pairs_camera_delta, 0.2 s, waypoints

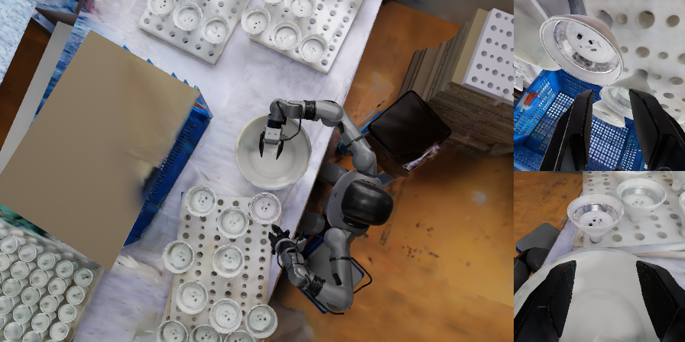R 45 -55 1269, -13 92 36, -99 -16 4, 49. L 54 209 1273, -36 -43 83, -26 90 35, 29. Camera 1504, 0 -8 -100

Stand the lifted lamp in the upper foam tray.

R: position x=+0 y=+0 z=+0 grip=+1 | L: position x=-1 y=+2 z=+1 rotation rx=+0.2 ry=+0.7 rz=-0.4 grip=+1
